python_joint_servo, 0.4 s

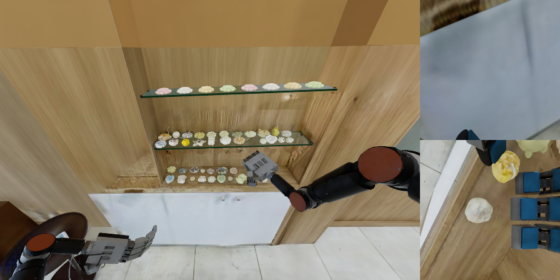R joints -12 88 103 60 -27 -65 -27, 679 -228 96, 16 -30 -94, -97 15 -22, 17, tips -98 -66 135, -93 -102 130, -62 -108 118, -38 -126 116. L joints -79 -76 -124 86 -71 -107 -2, 462 429 -75, 89 27 -37, 28 -96 -4, 145, tips -105 36 147, -157 205 127, -127 222 126, -95 235 127. Torso joints 385. Base. Camera 122 1 691, 85 1 -53, 1 -100 -1
right.servo_j([-0.202, 1.530, 1.800, 1.049, -0.478, -1.135, -0.475])
right.gripper.move(0.017)
right.move_thumb(-0.098, -0.066, 0.135)
right.move_index(-0.093, -0.102, 0.130)
right.move_middle(-0.062, -0.108, 0.118)
right.move_ring(-0.038, -0.126, 0.116)
left.servo_j([-1.386, -1.330, -2.161, 1.503, -1.237, -1.870, -0.039])
left.gripper.move(0.145)
left.move_thumb(-0.105, 0.036, 0.147)
left.move_index(-0.157, 0.205, 0.127)
left.move_middle(-0.127, 0.222, 0.126)
left.move_ring(-0.095, 0.235, 0.127)
torso.move(0.385)
base.move(0.000, 0.000, 0.000)

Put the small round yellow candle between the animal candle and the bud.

right.servo_j([-0.218, 1.533, 1.799, 1.025, -0.481, -1.128, -0.468])
right.gripper.move(0.016)
right.move_thumb(-0.099, -0.066, 0.135)
right.move_middle(-0.062, -0.109, 0.119)
right.move_ring(-0.037, -0.126, 0.116)
left.gripper.move(0.144)
left.move_middle(-0.127, 0.221, 0.126)
